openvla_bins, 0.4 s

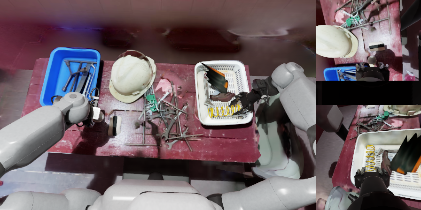R 371 27 956, -35 45 82, -14 -89 43, 51. L -294 46 901, -4 12 99, -18 98 -12, 75. Camera 972, 0 -27 -96

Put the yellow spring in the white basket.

128 129 133 128 128 127 182 128 128 128 128 128 128 217
